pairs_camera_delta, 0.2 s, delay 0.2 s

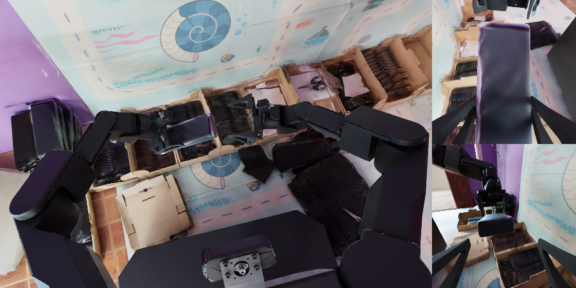R 47 -72 934, -100 0 6, 2 -93 37, 99. L -114 -30 957, 79 9 60, 16 92 -36, 71. Camera 1182, 0 -36 -93

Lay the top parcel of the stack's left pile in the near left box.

R: position x=+52 y=+7 z=+7 rotation rx=-3.1 ry=+8.2 rz=+9.0 grip=+1 | L: position x=-36 y=+30 z=-15 rotation rx=-1.7 ry=-5.5 rz=-9.0 grip=-41
